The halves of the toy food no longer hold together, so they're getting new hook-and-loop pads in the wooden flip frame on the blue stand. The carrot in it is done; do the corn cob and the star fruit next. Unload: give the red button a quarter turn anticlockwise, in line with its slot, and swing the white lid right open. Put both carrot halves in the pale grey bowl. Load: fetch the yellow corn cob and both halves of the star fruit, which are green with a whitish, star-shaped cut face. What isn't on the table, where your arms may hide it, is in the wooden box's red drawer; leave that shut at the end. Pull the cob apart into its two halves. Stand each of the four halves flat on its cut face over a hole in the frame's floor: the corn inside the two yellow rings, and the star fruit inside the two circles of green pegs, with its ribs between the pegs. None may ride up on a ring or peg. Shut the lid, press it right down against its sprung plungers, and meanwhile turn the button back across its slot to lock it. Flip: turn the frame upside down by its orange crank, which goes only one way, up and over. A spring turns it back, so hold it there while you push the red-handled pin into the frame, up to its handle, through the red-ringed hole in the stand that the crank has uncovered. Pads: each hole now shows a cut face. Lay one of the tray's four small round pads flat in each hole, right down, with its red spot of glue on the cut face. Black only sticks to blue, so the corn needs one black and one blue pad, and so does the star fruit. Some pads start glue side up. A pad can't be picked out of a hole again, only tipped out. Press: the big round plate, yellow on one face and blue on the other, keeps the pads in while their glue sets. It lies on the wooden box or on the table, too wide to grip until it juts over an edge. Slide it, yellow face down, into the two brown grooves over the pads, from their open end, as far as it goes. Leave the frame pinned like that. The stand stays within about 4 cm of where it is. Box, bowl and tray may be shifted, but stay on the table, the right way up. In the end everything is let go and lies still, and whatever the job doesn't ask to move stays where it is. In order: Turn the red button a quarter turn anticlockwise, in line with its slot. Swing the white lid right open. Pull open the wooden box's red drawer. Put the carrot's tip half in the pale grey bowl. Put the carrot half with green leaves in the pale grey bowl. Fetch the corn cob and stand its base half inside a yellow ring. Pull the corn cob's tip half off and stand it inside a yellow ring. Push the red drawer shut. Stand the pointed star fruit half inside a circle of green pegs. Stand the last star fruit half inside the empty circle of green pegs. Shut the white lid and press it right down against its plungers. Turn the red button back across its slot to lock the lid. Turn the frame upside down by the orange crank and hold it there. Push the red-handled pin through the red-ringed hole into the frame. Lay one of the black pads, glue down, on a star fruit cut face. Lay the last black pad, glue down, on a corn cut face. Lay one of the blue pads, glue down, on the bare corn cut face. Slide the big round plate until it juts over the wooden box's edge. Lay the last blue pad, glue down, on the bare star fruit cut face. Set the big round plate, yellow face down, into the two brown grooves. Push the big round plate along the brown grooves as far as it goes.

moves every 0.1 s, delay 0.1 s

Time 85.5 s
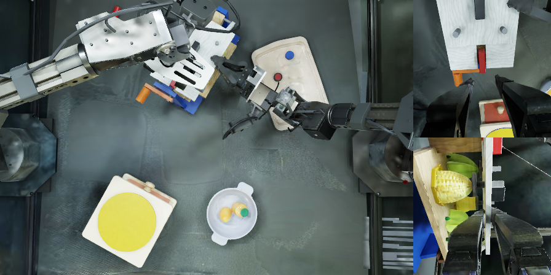C586 R507678305415500553500400501006 L488665291499600500586500449026

R501505499 L502501501
R501505499
R501505499
R501505499
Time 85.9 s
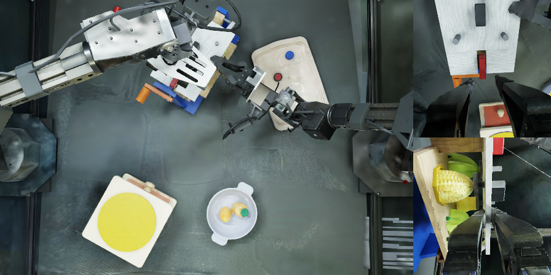C586 R507678305415500553500400501006 L488667292500600500586500449026

R501505499
R501505499
R501505499
R501505499
R501505499
R501505499
R501505499
R501505499
R501505499
R501505499 L500508500
R501505499 L499517501
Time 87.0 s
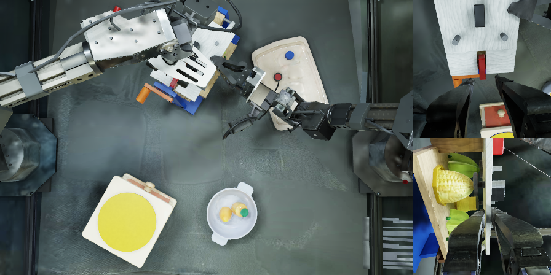C586 R507678305415500553500400501006 L489667292500600500586500449026

R501505499 L499521501
R501505499 L499520501
R501505499 L499516502
R501505499 L499513502
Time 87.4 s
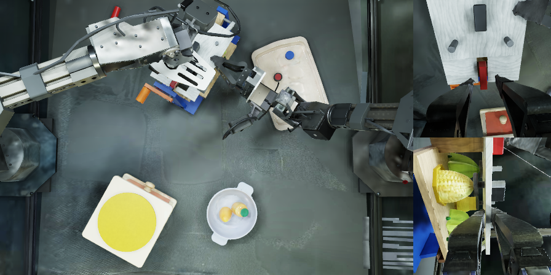C586 R507678305415500553500400501006 L489674292500600500586500448026

R501505499 L500508501
R501505499 L499505501
R501505499 L499503501
R501505499 L499502502
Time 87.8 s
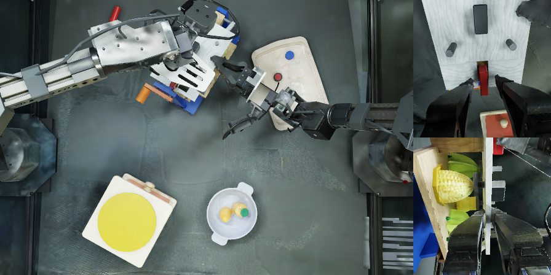C586 R507678305415500553500400501006 L488676292500600500586500448026

R501505499
R501505499
R501505499 L500501501499499500474
R501505499 L500501501499499500474
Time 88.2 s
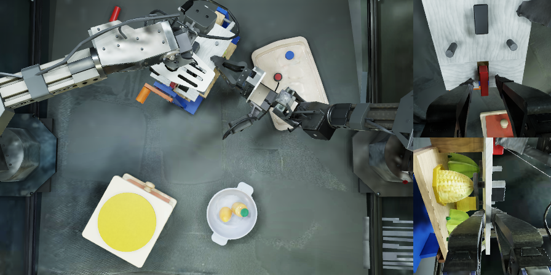C586 R507678305415500553500400501006 L488676292500600500586500448019

R501505499 L500501501499499500488
R501505499 L500501500500500500491
R500505498 L500501500500500500491
R501505499 L501501500500500500491
R501505499 L501500500500507500491
R501505499 L500501500500515500491
